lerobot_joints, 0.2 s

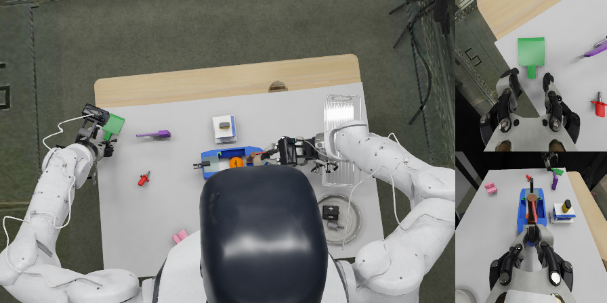R joints -38 -46 -7 -65 -70 -35 -40, 320 -96 100, -2 93 -38, 100 2 0, 11. L joints 63 -45 -39 -64 43 -13 -22, 426 354 21, 45 -23 -87, -46 -89 0, 45. Camera 93 29 1625, 16 -1 -99, -9 -100 0
{"right_j1.pos": -38.5, "right_j2.pos": -45.9, "right_j3.pos": -6.6, "right_j4.pos": -64.9, "right_j5.pos": -70.5, "right_j6.pos": -35.0, "right_j7.pos": -39.9, "right_grip.pos": 9, "left_j1.pos": 63.0, "left_j2.pos": -45.2, "left_j3.pos": -38.8, "left_j4.pos": -63.8, "left_j5.pos": 42.7, "left_j6.pos": -13.0, "left_j7.pos": -22.3, "left_grip.pos": 37}

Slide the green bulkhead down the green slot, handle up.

{"right_j1.pos": -38.5, "right_j2.pos": -45.9, "right_j3.pos": -6.6, "right_j4.pos": -64.9, "right_j5.pos": -70.5, "right_j6.pos": -35.0, "right_j7.pos": -39.9, "right_grip.pos": 0, "left_j1.pos": 62.9, "left_j2.pos": -45.8, "left_j3.pos": -38.5, "left_j4.pos": -62.9, "left_j5.pos": 43.1, "left_j6.pos": -13.2, "left_j7.pos": -21.8, "left_grip.pos": 38}
